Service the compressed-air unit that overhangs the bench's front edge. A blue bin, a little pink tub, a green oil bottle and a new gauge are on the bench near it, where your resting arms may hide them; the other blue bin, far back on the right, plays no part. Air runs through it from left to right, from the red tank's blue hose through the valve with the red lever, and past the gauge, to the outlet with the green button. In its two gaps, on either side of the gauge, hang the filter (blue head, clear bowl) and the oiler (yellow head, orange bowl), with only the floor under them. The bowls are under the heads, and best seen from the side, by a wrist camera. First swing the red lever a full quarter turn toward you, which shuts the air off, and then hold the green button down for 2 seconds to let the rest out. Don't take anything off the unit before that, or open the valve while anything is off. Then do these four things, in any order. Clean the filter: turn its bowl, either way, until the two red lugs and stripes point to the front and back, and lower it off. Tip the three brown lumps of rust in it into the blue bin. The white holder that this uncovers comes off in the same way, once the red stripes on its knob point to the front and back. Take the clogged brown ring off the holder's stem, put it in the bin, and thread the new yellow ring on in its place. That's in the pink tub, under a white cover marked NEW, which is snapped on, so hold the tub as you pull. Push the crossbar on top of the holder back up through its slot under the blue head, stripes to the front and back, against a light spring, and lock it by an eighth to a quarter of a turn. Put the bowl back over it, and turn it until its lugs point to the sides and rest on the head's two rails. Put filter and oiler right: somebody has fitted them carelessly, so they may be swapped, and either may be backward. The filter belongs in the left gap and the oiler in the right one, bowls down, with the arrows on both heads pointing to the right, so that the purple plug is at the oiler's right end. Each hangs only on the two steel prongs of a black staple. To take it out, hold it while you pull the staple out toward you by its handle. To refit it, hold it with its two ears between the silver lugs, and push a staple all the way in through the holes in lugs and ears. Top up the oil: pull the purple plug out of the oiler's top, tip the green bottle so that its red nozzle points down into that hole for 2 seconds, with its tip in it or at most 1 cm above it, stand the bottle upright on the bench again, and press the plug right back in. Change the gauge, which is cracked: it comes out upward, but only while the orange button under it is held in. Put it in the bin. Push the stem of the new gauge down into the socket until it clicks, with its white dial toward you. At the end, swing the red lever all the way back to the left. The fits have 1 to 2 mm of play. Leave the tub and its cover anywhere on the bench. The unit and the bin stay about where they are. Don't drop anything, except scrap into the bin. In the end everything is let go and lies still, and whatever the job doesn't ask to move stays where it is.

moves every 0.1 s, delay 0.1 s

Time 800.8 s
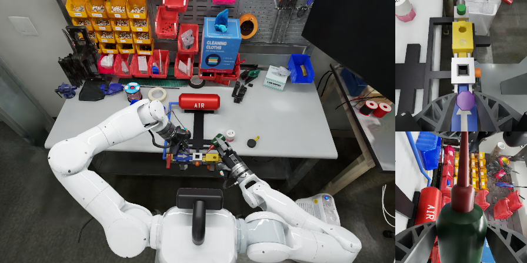C555 R520723394444491583493401484044e620712282 L491739386546589498496500400019e404658332

R501499500527505462490
R501501500527505462490
R499500499527504462490
R500501500527504461490
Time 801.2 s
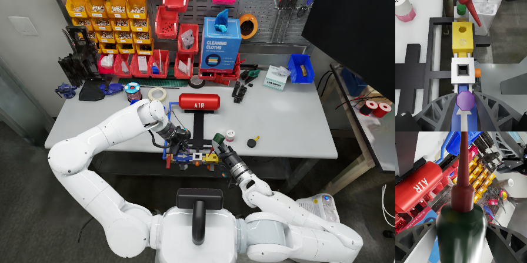C555 R520723394445491583439437452044e620710284 L491739386546589498496500400019e404658332

R500500500527505461490e499504498
R500500500515503479490e498506496
R501499501503501497490
hold
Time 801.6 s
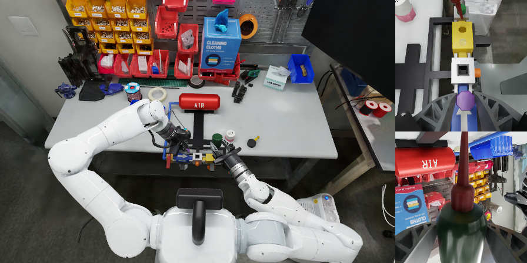C555 R520723394444491583419483444044e620711284 L491739386547589498496500400019e404658332

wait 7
R500507499
R500511499
R500515498
R500512498
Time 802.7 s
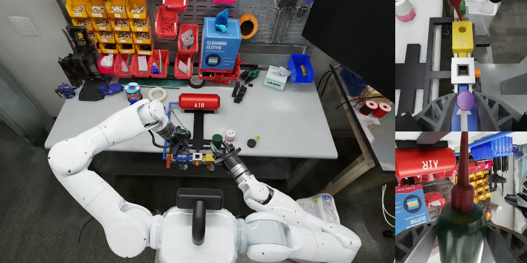C555 R520725394445490583419483444044e620712283 L491739386547589498496500400019e404658332

R499510499
R499509499
R500509499
R500510499
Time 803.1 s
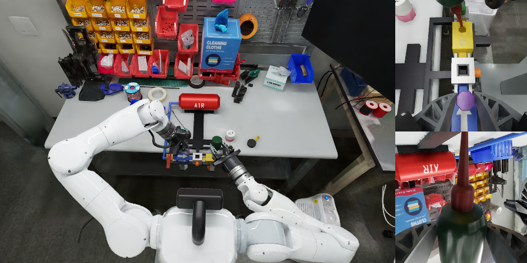C555 R520728393445490583419483444044e619714283 L491739386547589498496500400019e404658332

R500508499
R499505499
R499503499
R499502499
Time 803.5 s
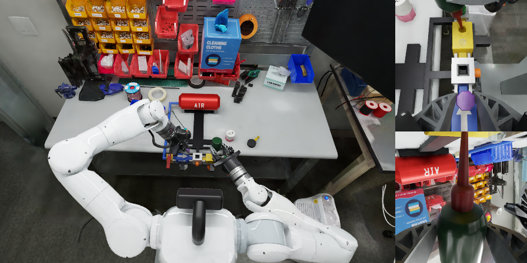C555 R520730393445490583419483444044e619715283 L491739386547589498496500400019e404658332

R500502500
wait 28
R500485500
R500470500
R499473500489498517490
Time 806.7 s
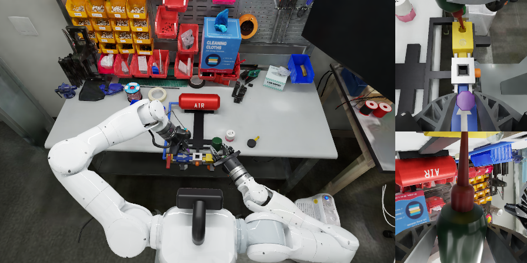C555 R520728393445492583419482444044e619714283 L491739386547589498496500400019e404658332

R499488499477496534490
R499496499474496539490e496511490
R500497500473496539490e494516487
R502497500473496539490
